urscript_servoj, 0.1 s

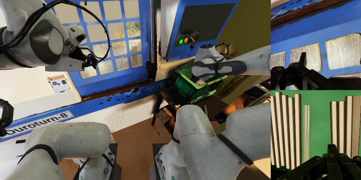R joints 84 -43 -107 -123 -68 126 -9, 510 -502 128, 7 -23 -97, -41 88 -24, 0. L joints 1 -62 9 -160 5 126 4, 349 262 399, 46 -2 -89, 0 100 -2, 88. Camera -107 -4 700, 69 0 -72, 0 -100 0
servoj([1.4727, -0.7456, -1.8715, -2.1416, -1.1917, 2.1921, -0.1587]) # right
rq_move(254) # right
servoj([0.0166, -1.0849, 0.1507, -2.7954, 0.0795, 2.1974, 0.0644]) # left
rq_move(0) # left

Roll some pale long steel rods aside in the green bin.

servoj([1.4633, -0.7510, -1.8705, -2.1692, -1.1874, 2.2120, -0.1276]) # right
rq_move(255) # right
